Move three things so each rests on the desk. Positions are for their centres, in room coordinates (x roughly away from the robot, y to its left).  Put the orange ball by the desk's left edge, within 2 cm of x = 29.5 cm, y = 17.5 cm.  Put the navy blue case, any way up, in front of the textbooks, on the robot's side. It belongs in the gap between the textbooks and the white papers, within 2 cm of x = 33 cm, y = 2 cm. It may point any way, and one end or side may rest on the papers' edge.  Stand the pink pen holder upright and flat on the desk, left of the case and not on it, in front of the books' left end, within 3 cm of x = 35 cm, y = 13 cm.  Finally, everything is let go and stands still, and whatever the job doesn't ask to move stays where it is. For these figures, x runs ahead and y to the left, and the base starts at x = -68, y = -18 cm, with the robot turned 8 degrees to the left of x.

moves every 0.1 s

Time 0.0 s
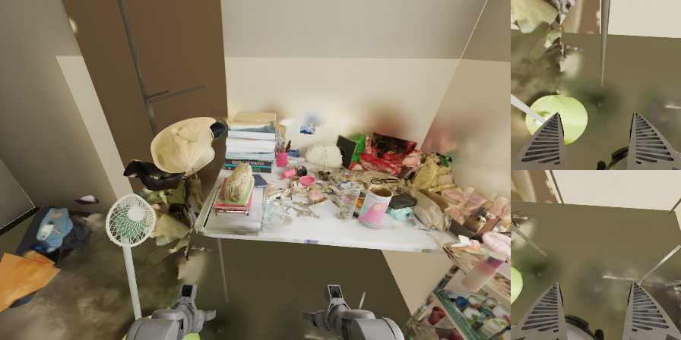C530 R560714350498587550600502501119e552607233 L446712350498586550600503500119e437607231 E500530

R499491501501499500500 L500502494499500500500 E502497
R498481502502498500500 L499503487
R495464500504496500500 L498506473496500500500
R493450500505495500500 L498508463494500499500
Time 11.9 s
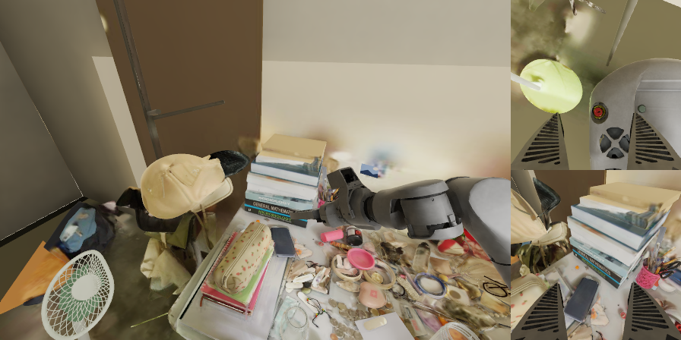C532 R539611374471564571592499539119e600596265 L440730279499598518600500502119e433600198 E500530

hold
hold
hold
R494504505499499499479
R488509510497498499479
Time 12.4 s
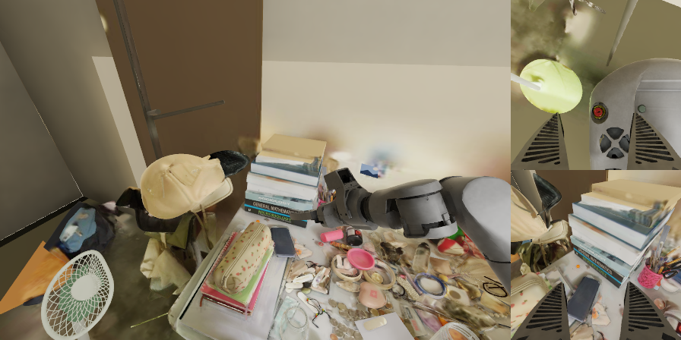C532 R537613375470566569592499540101e599595268 L440730279499598518600500502119e433600198 E500530

R478514521494497497472e504481536
R469518528492496496481e498475551
R473513541493497494472
R466514543492496495481
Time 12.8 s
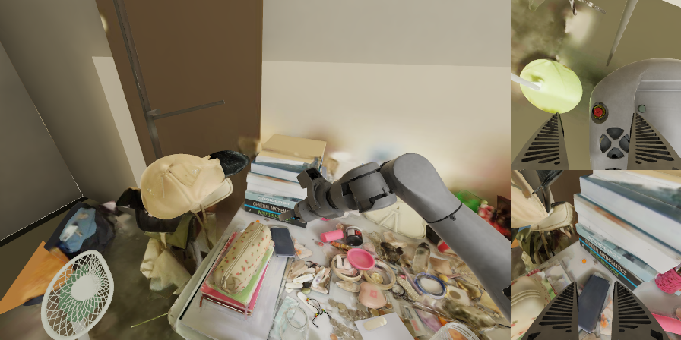C532 R524625384472577557589499546059e594588285 L440730279499598518600500502119e433600198 E500530

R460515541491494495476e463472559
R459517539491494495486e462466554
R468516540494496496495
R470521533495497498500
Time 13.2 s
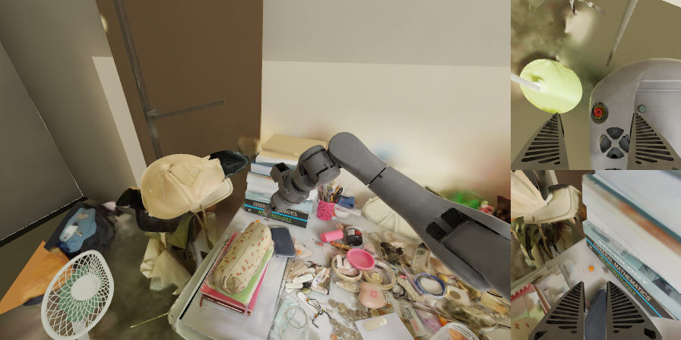C532 R510636398474585545586499552039e579578304 L440730279499598518600500502119e433600198 E500530

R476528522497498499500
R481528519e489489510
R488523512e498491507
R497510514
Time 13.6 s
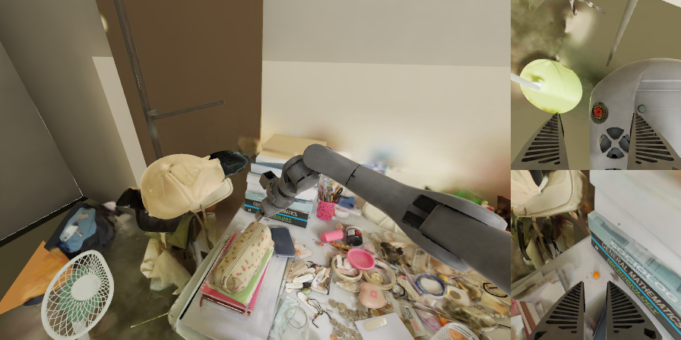C532 R503648404474586543585500553039e573575308 L440730279499598518600500502119e433600198 E500530

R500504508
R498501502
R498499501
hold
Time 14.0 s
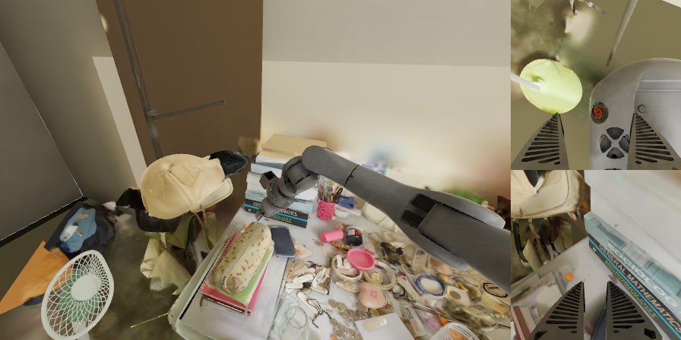C532 R503648405474586543585500553039e573575308 L440730279499598518600500502119e433600198 E500530

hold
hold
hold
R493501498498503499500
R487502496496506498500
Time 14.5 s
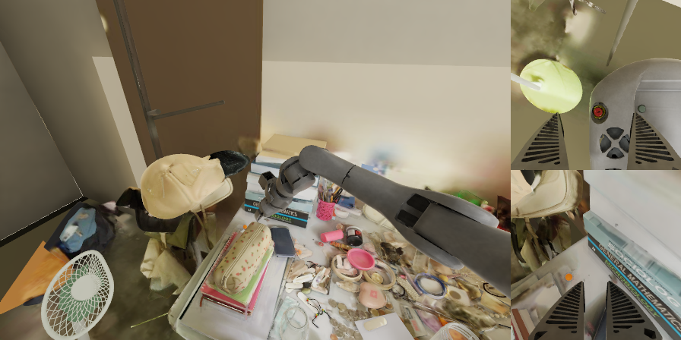C532 R502649405476587543587499550039e569574308 L440730279499598518600500502119e433600198 E500530

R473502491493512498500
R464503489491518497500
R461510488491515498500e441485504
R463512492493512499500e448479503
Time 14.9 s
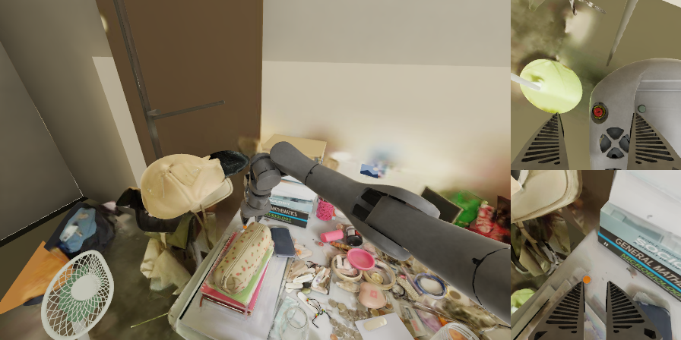C532 R491653401489592536595500530039e548571310 L440730279499598518600500502119e433600198 E500530

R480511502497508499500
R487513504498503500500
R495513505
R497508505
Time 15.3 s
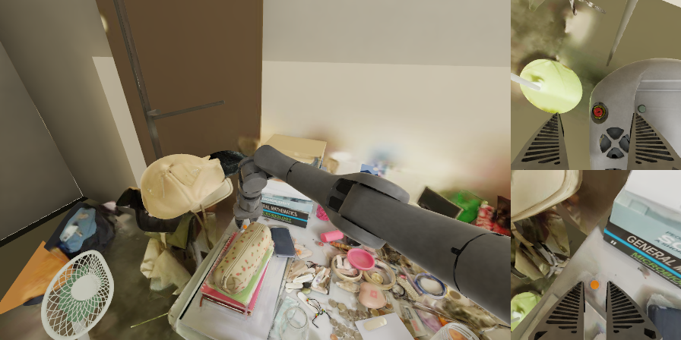C532 R487658403491593534597500525039e537566310 L440730279499598518600500502119e433600198 E500530

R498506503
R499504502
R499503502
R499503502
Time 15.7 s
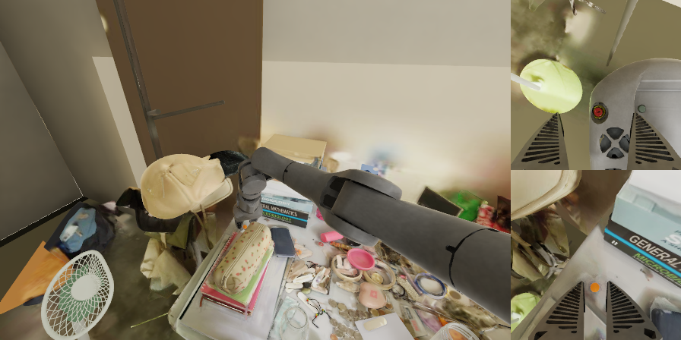C532 R487660404491593534597500525039e535564309 L440730279499598518600500502119e433600198 E500530

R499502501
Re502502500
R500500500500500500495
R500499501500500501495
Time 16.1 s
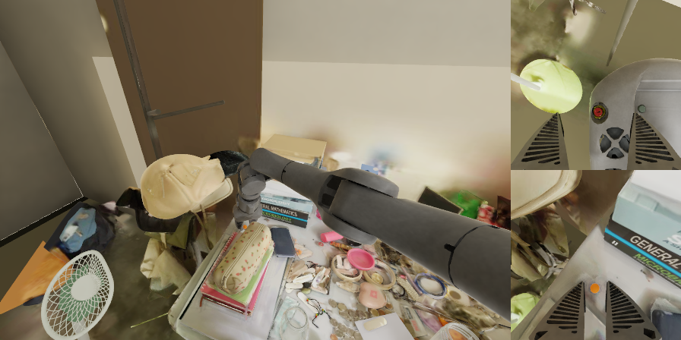C532 R487661404492593535597499525036e534564309 L440730279499598518600500502119e433600198 E500530

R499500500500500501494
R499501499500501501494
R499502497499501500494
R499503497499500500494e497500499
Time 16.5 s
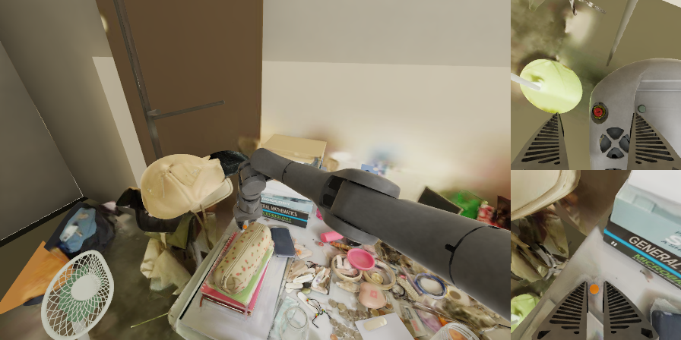C532 R487661404492593535597499525026e535564309 L440730279499598518600500502119e433600198 E500530

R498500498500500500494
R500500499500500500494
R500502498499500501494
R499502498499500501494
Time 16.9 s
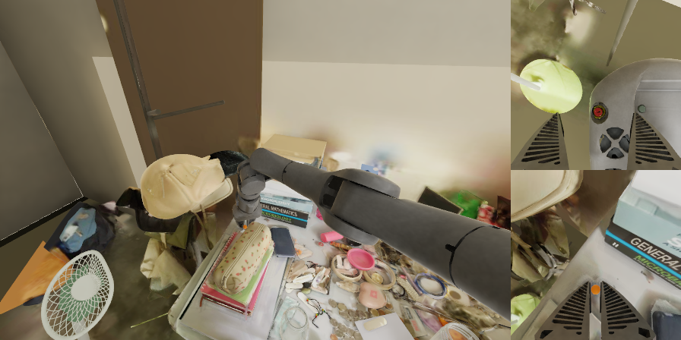C532 R486660404491593535597499525016e535564310 L440730279499598518600500502119e433600198 E500530

R501502498499500500494
R501501498499500500495
R500501498500500500495
R500501498500500500495
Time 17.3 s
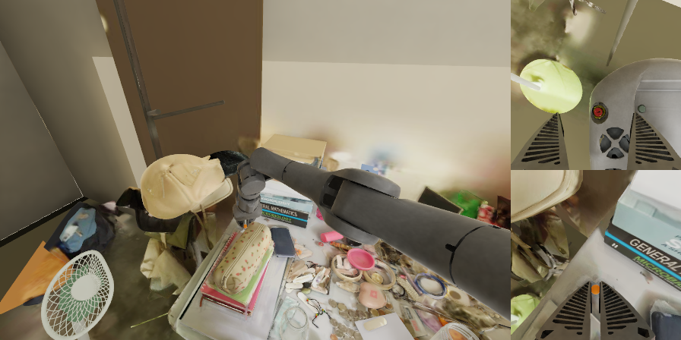C532 R486660405492593536597499526014e535564310 L440730279499598518600500502119e433600198 E500530

R500503497499500501507e497501499
R500499498e498499499
R497500492
R499493495
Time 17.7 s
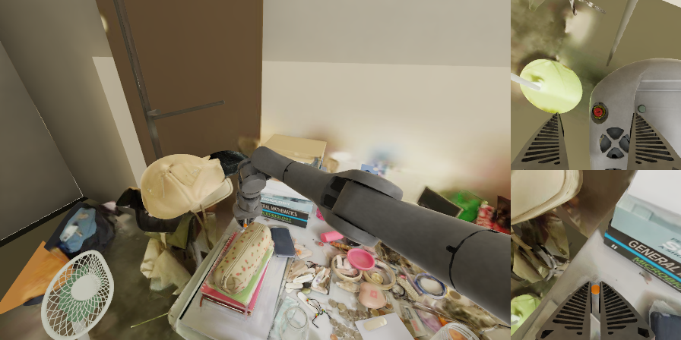C532 R486658405491593536597499526014e535564310 L440730279499598518600500502119e433600198 E500530

R500488496
R500491496
R500494496
R500498496
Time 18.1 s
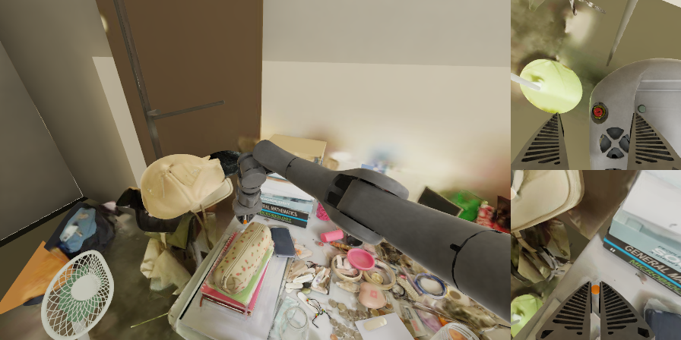C532 R486654405491593536597499525014e537564310 L440730279499598518600500502119e433600198 E500530

R500501497
R500502496
R500502496
R499502497
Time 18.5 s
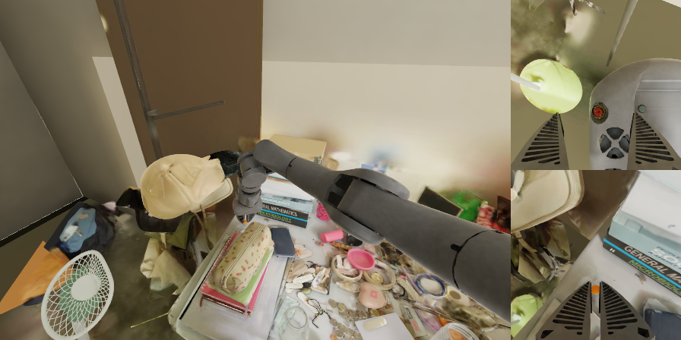C532 R486654405491593536597499525014e537564310 L440730279499598518600500502119e433600198 E500530

R500503496
R499501497
R499501497
R500502497
R500502497
R500502497
R500501497
R500501497
R499501498
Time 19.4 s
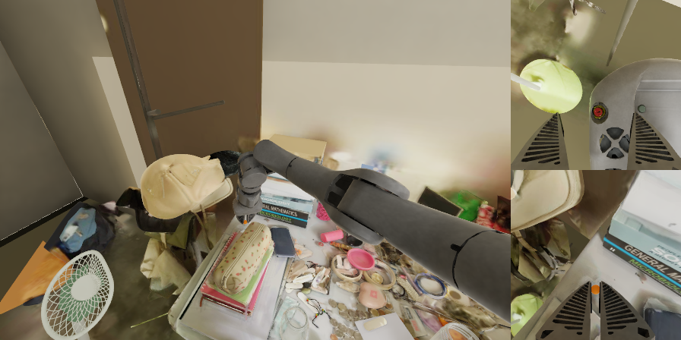C532 R486654405491593536597499525014e537564310 L440730279499598518600500502119e433600198 E500530

R499502498
R499501498
hold
hold
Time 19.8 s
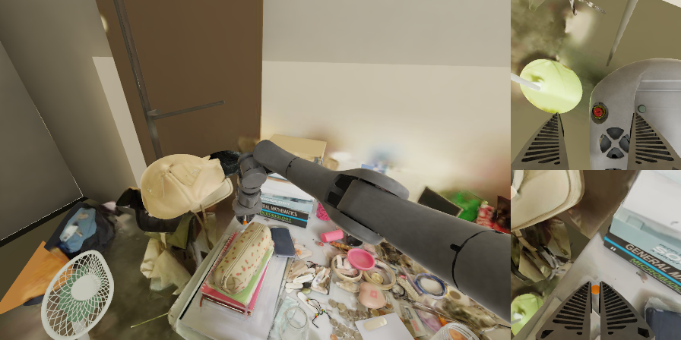C532 R486654404491593535597500525014e537565310 L440730279499598518600500502119e433600198 E500530

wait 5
R497501499501496500500
R495500498502492501500
R492501498504484502500
R490502498505477502500
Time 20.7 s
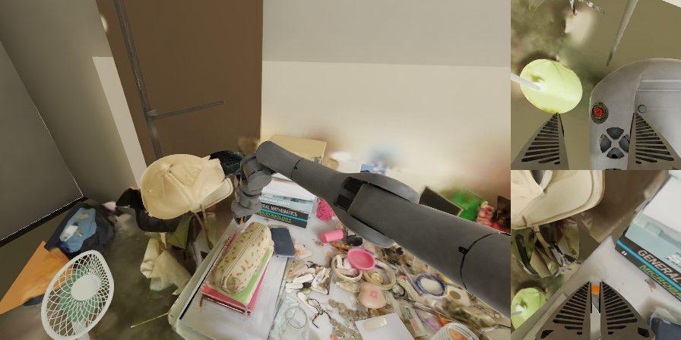C532 R482654403482591536591502542014e544567311 L440730279499598518600500502119e433600198 E500530

R491502498506474502500
R490497501507473503500
R489498505506479503500
R488498510505484502500
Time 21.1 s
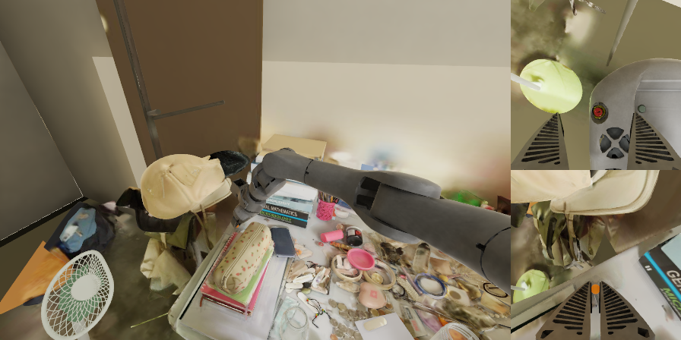C532 R477656401466588533571501570014e554567313 L440730279499598518600500502119e433600198 E500530

R488502510504490501500
R489504511503496501500
R493506506
R496505504
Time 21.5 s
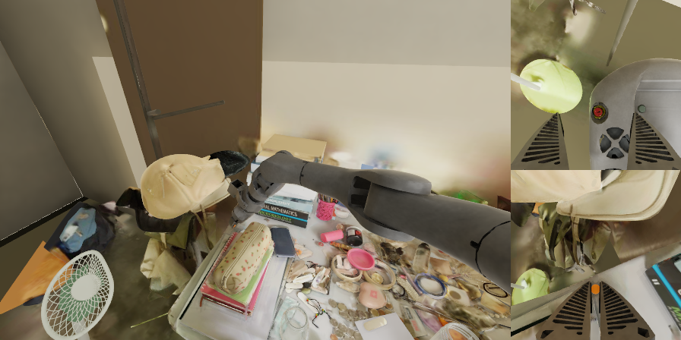C532 R474658404463587533567500574014e552567313 L440730279499598518600500502119e433600198 E500530

R499505502
R499505501
R499505500
R499504500
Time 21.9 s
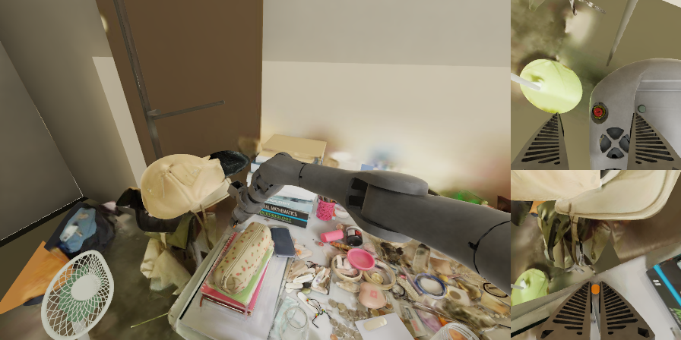C532 R474659405463587534567500574014e551567313 L440730279499598518600500502119e433600198 E500530

R500503500500499500514
R500502500500499500512
R500501501501500499506
hold
